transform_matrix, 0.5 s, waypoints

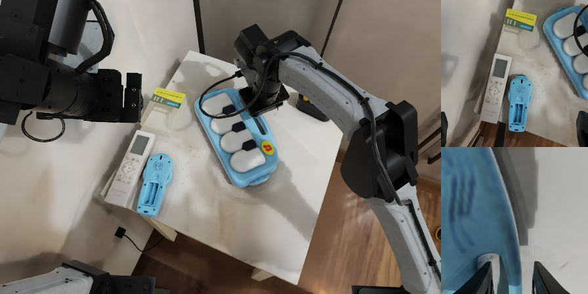R 437 -13 36, 12 7 -99, 47 -88 -1, 31. L 277 248 307, 47 -1 -88, -2 -100 1, 98. Camera 14 52 709, 43 4 -90, 4 -100 -2
right matrix: 0.874 0.470 0.121 0.437 0.464 -0.883 0.071 -0.013 0.140 -0.006 -0.990 0.036; gripper: 0.031
left matrix: 0.885 -0.019 0.466 0.277 -0.014 -1.000 -0.014 0.248 0.466 0.006 -0.885 0.307; gripper: 0.098

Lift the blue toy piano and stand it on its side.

right matrix: 0.874 0.474 0.104 0.432 0.471 -0.880 0.060 -0.015 0.120 -0.004 -0.993 0.018; gripper: 0.030
